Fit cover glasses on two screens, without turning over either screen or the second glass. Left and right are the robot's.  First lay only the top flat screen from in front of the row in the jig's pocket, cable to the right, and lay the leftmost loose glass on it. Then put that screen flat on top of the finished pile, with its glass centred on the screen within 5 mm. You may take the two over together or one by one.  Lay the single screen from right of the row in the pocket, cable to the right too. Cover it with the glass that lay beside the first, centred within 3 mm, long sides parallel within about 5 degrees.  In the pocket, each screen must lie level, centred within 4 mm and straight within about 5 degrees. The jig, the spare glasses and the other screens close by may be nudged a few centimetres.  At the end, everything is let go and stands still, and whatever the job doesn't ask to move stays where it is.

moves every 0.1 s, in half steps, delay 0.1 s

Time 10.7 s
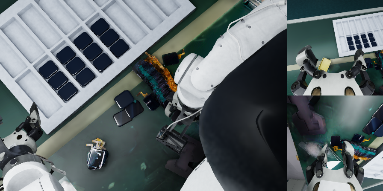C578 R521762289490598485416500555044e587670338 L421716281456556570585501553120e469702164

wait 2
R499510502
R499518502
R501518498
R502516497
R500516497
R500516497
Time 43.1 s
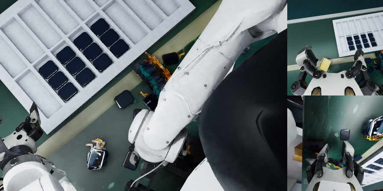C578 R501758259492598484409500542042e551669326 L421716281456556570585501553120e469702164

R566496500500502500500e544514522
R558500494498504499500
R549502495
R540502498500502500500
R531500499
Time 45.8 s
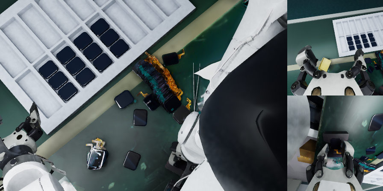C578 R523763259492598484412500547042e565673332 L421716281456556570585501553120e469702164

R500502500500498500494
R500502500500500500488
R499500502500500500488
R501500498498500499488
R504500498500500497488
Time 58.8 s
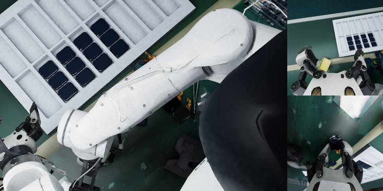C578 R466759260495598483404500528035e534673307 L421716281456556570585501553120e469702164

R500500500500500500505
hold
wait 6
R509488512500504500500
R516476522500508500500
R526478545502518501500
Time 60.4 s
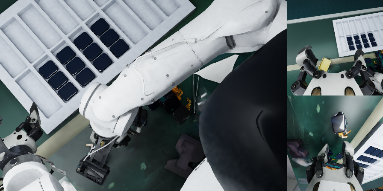C578 R476756274491598484413500549042e546672321 L421716281456556570585501553120e469702164

R534498551500522500500e550508534
R538498555500524500500
R536502551500524500500
R536502548500522500500
R540502553500524500500
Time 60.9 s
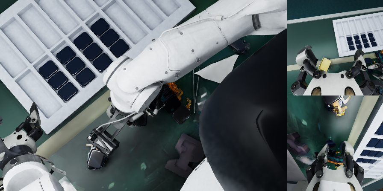C578 R485756287488598487425500566042e560673330 L421716281456556570585501553120e469702164

R536502548500522500500
R536500548500524500500
R540500553499526502500
R535500550500522500500
R536502548500522500500
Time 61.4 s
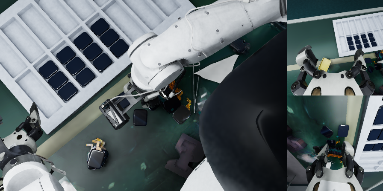C578 R495757301486598490441500581042e573672335 L421716281456556570585501553120e469702164

R538500552500526500500
R536502551500524500500
R535500550499522502500
R540500553499526502500
R536502551500524500500
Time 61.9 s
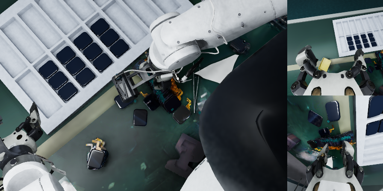C578 R504757314484598493460500592042e586671338 L421716281456556570585501553120e469702164

R531502542500518500500
R528502539500516500500
R525502537500516500500e534506496
R519502528500512500500e528508496
R517502521500510500500
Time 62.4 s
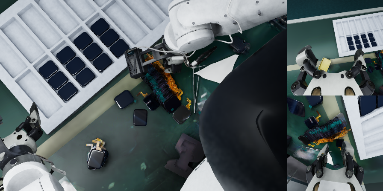C578 R512757324483598496475500597042e595670338 L421716281456556570585501553120e469702164

R514504518
R509504515
R507506513
R509506515
R509506515
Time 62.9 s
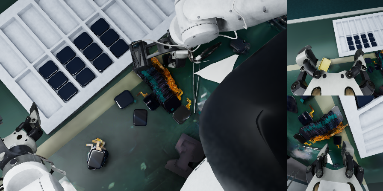C578 R514758328483598496478500598042e598670338 L421716281456556570585501553120e469702164

R509508515
R505506509
R504504505
hold
hold
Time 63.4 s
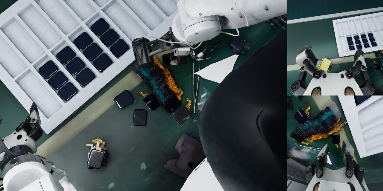C578 R515759329483598497478500598042e599670338 L421716281456556570585501553120e469702164

hold
R500518503
R500530503
R503532500498498499500
R501522498
R500516500
R498516499
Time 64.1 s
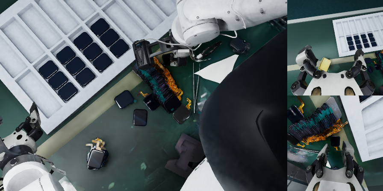C578 R516765330483598496478500598042e598672337 L421716281456556570585501553120e469702164

R498516499
R501516498
R500514500
R500514500
R498510499
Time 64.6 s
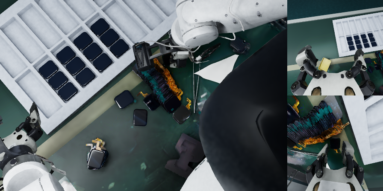C578 R516768330483598496478500598042e597673337 L421716281456556570585501553120e469702164

R500506497500498500494
R501504498500498500494
R502504497498498499488
R502504494498500499488
R503504492498500499488
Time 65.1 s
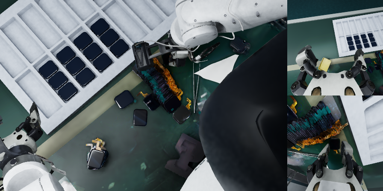C578 R515769331483598497477499597034e597674337 L421716281456556570585501553120e469702164

R503506492498498499488
R503504492498498499494
R503504492498500499494
R503504492498500499494
R503504492498500499504
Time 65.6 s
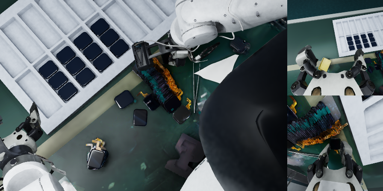C578 R515769331483598497477499597032e597673337 L421716281456556570585501553120e469702164

R503504492
R503504492
R503504492
R503504492
R503504492
R503504492
R503504492
R503504492
R503504492
R503504492
R503504492
R503484492498496499500
R503464492498492499500
R499434484500482503500
R496416472500472503500
R498444450500472503500
R498476440503476502500
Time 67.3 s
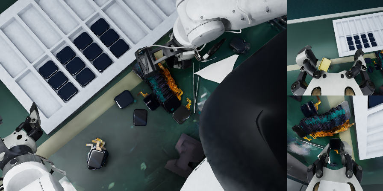C578 R517758324484598493463501593032e600670338 L421716281456556570585501553120e469702164

R506496431502478501500
R505498428499478502500e494516495
R506498426500478500500e492518494
R504496427500478500500
R504496427499476502500
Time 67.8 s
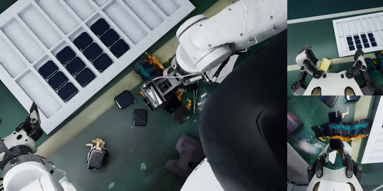C578 R518756307486599491445500584032e598671337 L421716281456556570585501553120e469702164

R506498426500476500500
R506498426500478500500
R504498427499478502500
R505498428500478500500
R508498428500478500500
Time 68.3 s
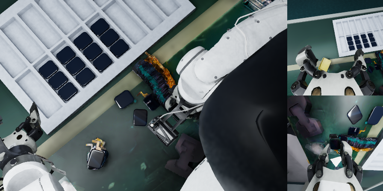C578 R520756289488598488429500571032e592675336 L421716281456556570585501553120e469702164

R506498426499478502500
R506498426500478500500
R505498428500476500500e446504494
R504500432499478502500e448500492
R503500447502484501500
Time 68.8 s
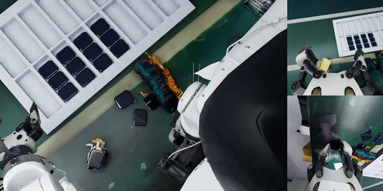C578 R522756270491598485417501555032e582678334 L421716281456556570585501553120e469702164

R502500456502486501500
R501502463499488502500
R502502471500492500500
R501500483e472482501
R498506493e475478503
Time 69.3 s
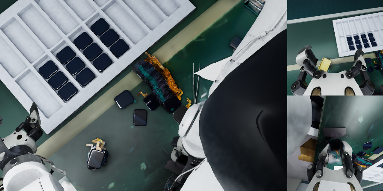C578 R523757260492598484411501547032e574680332 L421716281456556570585501553120e469702164

R495512504
R496514502
R497512498
R497512498
R498514496e488492499
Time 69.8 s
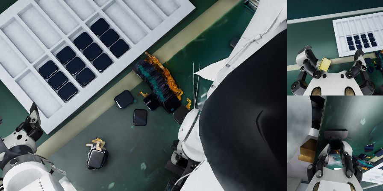C578 R523760259492598484411500546032e571679332 L421716281456556570585501553120e469702164

R498510499e487490500
R496504505
R494500505
R495498504
R495498504
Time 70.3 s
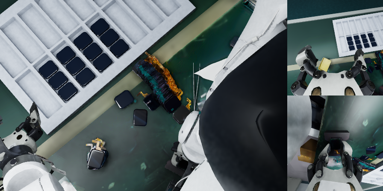C578 R524762259493598484411501546032e569678331 L421716281456556570585501553120e469702164

R495498504
R496498502
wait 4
R499504502
R499506502
R500508500
R502508497
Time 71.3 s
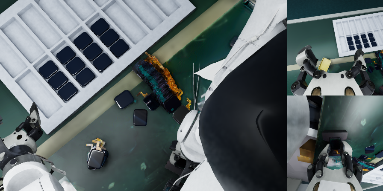C578 R522762259492599485412500547032e569678331 L421716281456556570585501553120e469702164

R502506497
R502506497
R504504498
R504504498
R502504497
R502504497
R504504498
R504504498
R502504497
R502504497
R504504498
R504504498
R502504497
R502504497
R504504498
R504500498
R502496497
R505496496
R505498496
